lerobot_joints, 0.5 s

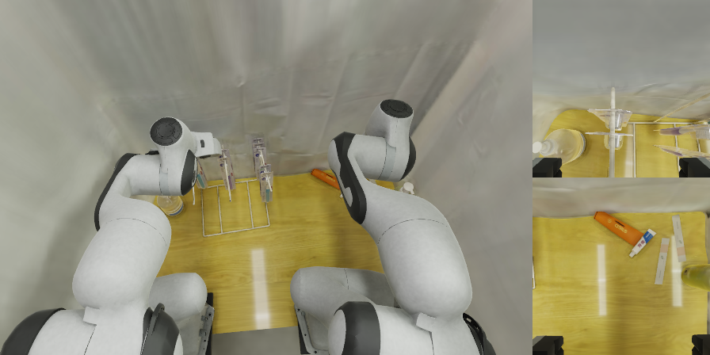R joints -7 -36 -11 -152 -8 116 31, 329 -348 347, -2 0 -100, 3 -100 0, 78. L joints 9 -33 -20 -157 -7 145 34, 417 172 341, 35 5 -94, 13 -99 -1, 74. Camera -91 -42 1126, 48 -2 -88, -5 -100 -1
{"right_j1.pos": -7.2, "right_j2.pos": -35.9, "right_j3.pos": -11.4, "right_j4.pos": -152.2, "right_j5.pos": -8.0, "right_j6.pos": 115.7, "right_j7.pos": 30.9, "right_grip.pos": 100, "left_j1.pos": 9.0, "left_j2.pos": -32.7, "left_j3.pos": -19.5, "left_j4.pos": -156.8, "left_j5.pos": -7.4, "left_j6.pos": 145.5, "left_j7.pos": 33.9, "left_grip.pos": 95}

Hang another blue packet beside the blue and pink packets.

{"right_j1.pos": -7.2, "right_j2.pos": -35.9, "right_j3.pos": -11.4, "right_j4.pos": -152.2, "right_j5.pos": -8.0, "right_j6.pos": 115.7, "right_j7.pos": 30.9, "right_grip.pos": 100, "left_j1.pos": 10.0, "left_j2.pos": -27.8, "left_j3.pos": -18.8, "left_j4.pos": -158.1, "left_j5.pos": -7.2, "left_j6.pos": 152.8, "left_j7.pos": 36.5, "left_grip.pos": 94}
